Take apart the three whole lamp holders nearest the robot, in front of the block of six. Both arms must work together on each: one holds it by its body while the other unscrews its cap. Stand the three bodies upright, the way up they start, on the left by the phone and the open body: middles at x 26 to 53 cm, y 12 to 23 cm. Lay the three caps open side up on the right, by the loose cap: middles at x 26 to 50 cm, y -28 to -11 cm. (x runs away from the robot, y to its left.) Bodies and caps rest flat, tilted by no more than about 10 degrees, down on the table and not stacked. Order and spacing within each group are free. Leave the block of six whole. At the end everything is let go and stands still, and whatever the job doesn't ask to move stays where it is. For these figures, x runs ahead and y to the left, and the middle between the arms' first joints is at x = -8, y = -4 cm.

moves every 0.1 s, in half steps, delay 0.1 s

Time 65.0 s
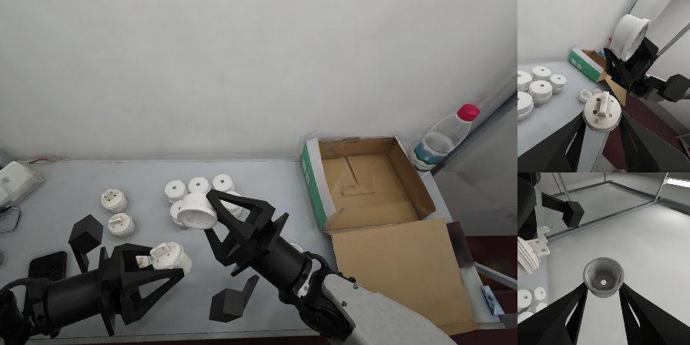C558 R485579286424467556548413514047e602578181 L472601273587522545549449429048e344570178

R523530464465516511490 L456520486504470520490
R523530464466518510490 L451522485504470523490
R523534464466518510490 L450520483505472521490
R524540459467516513490 L446522482504472520490e488484454
R527544457467516513490 L443526482504470520490e494488454
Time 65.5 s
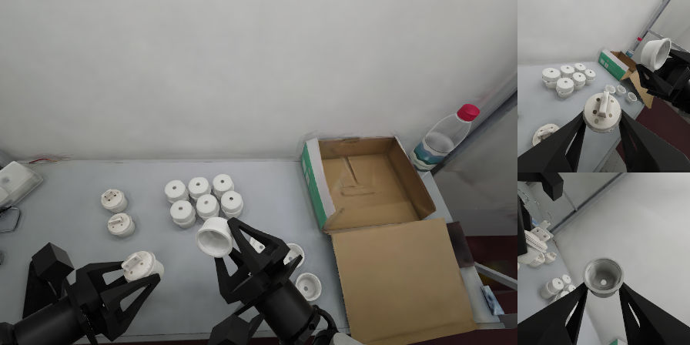C558 R491587279437480575559426530047e605575168 L459605272565534567576464445048e339564169

R525544458468516511490 L440530474502472518490
R524540459472514510490 L438530470501478517490
R519532468478512509490 L443524477502482515490
R517534475481510509490e493498458 L440524482503482514490
R516538477479512511490e487500458 L437526483503480514490
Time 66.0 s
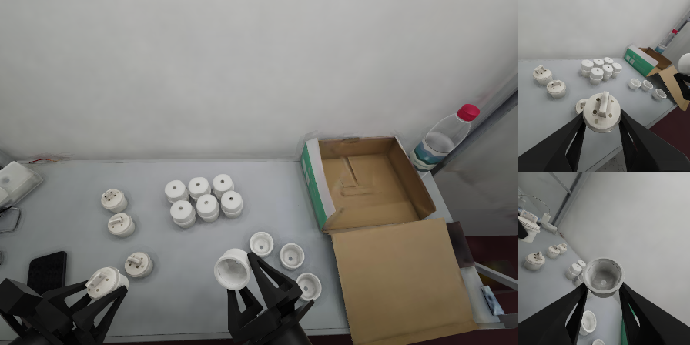C558 R497597272448494585569439539047e606572158 L444612267544540581590478463048e337560161

R515538475476512511490 L438530481502480515490
R505540477476510511490 L450546489502480515490e512508470
R504540481476510511490 L459560500503480514490e529532469
R501540487478510512490 L465570503502478513490
R500544494476512514490 L484574499501476514490
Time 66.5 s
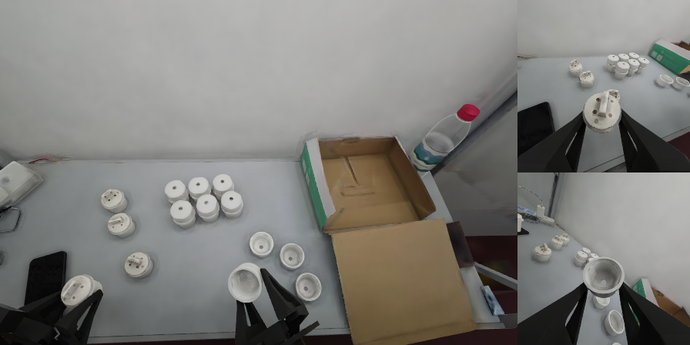C558 R500606268456507590578454542047e603573151 L431622266522542588598492479048e339562155

R497552497472512512490 L496574499503474517490
R496540499479510511490 L507554501503482511490
R494544503478510512490 L507544501500492503490e551544468
R496560507471510517490 L497538506e539528470
R495570506467510518490 L496530502
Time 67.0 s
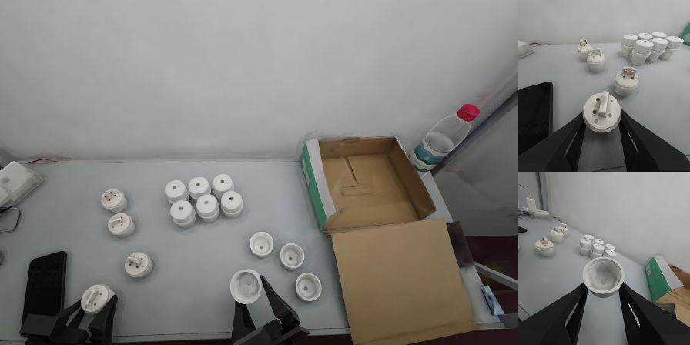C558 R500620268463525589586474543047e597577148 L429634268506540592600501493048e350573150

R495566506467510518490e456528483 L505532488
R496562504467506521490e463522487 L503514494499500499514
R496562502467504521490 L500506500500500500511e514506485
R496556496481500512490 L498502496500500500510e513504480
R499544499 L499502486
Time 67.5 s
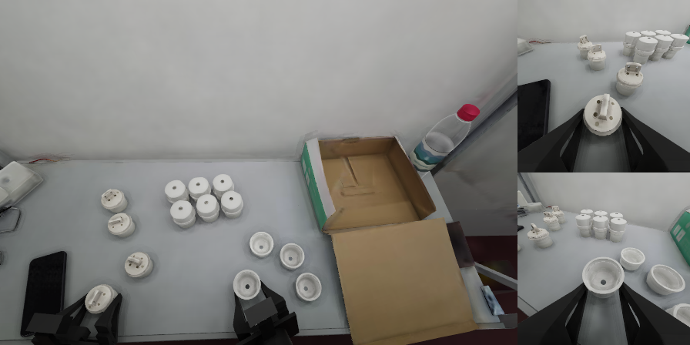C558 R499636268461543581590500543047e590582146 L429637267506540591600500493057e353574146

R500526503 L501484463
R496516502 L497462451
R496506499500500500514 L497440459e482464461
R496504499500500500513 L495436473e487470461
R497502497500500500512 L498438482
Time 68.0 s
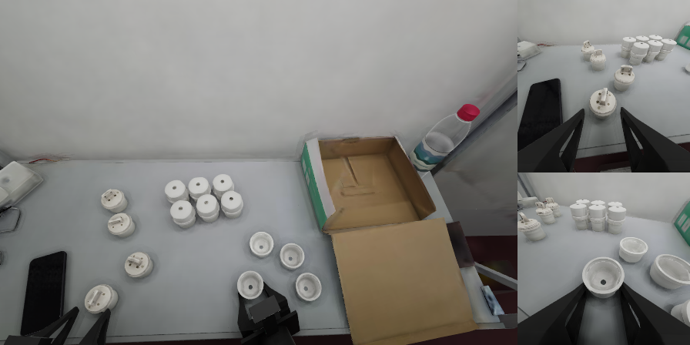C558 R500639270462542582590499543056e589583146 L428628260506541591600500493057e351569140

R498500493 L506440481499502499533
R498498490 L498438487499502501533
R508474474 L495436487500500503520e499478466
R514452458 L498438482e507480454
R514438458 L503470476
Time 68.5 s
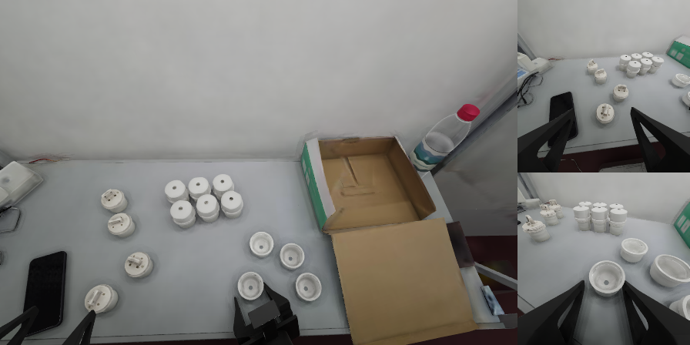C558 R500634266461541582590500543058e591581144 L428611258505540592600502494089e348564136

R513444474 L509498481
R506450484e513480480 L500504497e515504481
R504460487e506486481 L497502503e518506478
R502470489499502501522 L499504499
R498476490497500500522 L504508493
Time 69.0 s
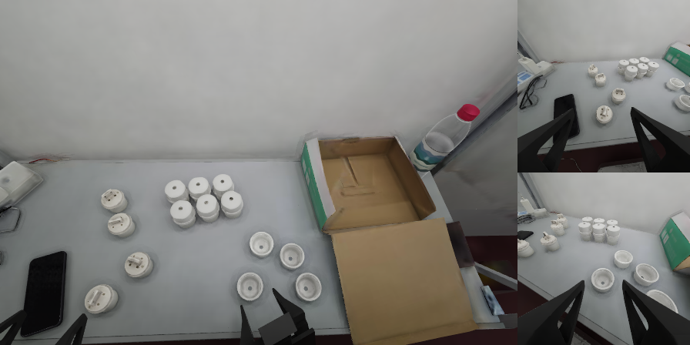C558 R503622263461541582590500543068e596575140 L429609256506540591600500493089e351564130

R498478493500500500513 L500504497
R501480496
R503484497 L499504499e512502484
R503486497 L499504499e513504483
R501486499 L500504497
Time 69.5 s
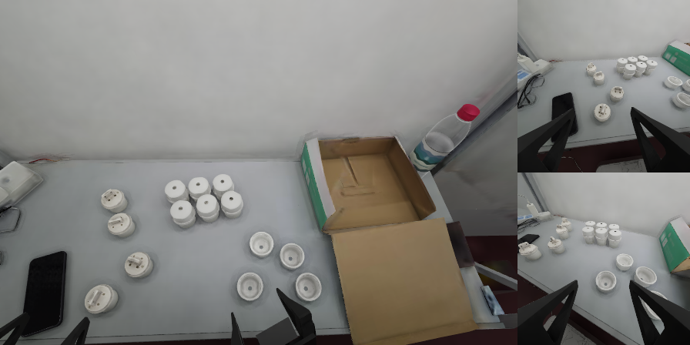C558 R503618261461541582590500543080e598573140 L429609255507541591600500493089e352564129

R501486499
R500490497
R501496496
hold
hold
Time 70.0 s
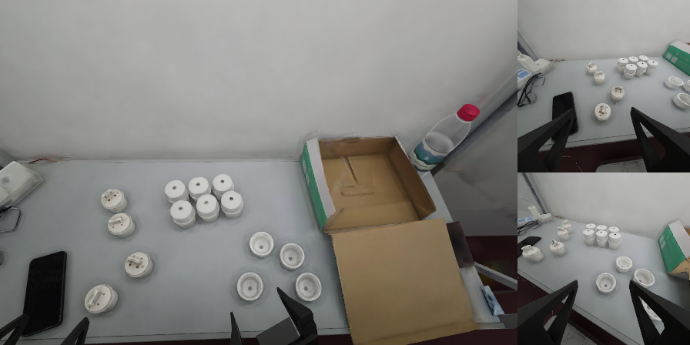C558 R503616261461542582590500543080e598573139 L429610255506541591600500493089e353565128

hold
hold
hold
hold
hold
hold
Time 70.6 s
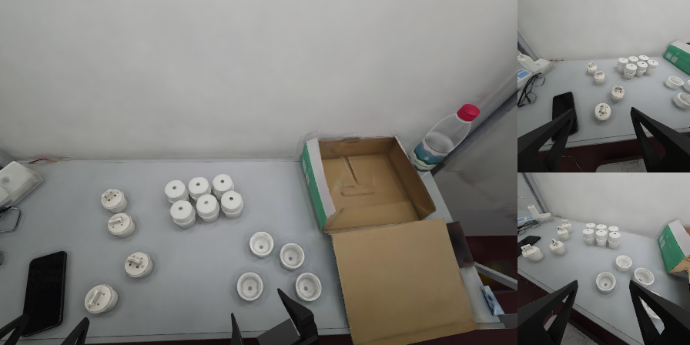C558 R503616261461542582590500543080e598573139 L429610255507541591600500493089e353565128

hold
hold
hold
hold
hold
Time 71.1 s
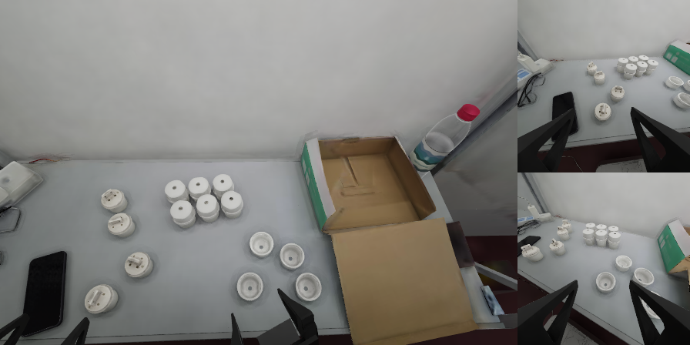C558 R503616261461542582590500543080e598573139 L429610255507541591600500493089e353565128

hold
hold
hold
hold
hold
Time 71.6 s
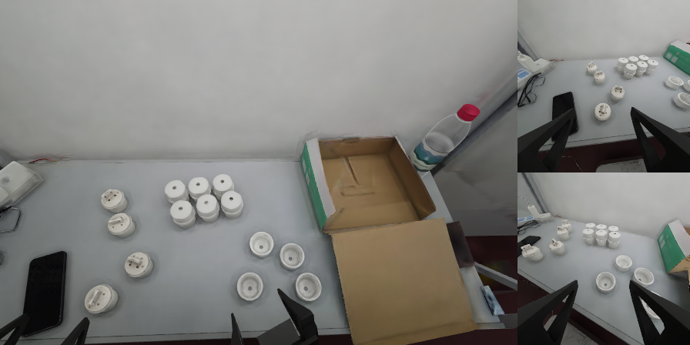C558 R503616261461542582590500543080e598573139 L429610255507541591600500493089e353565128

done
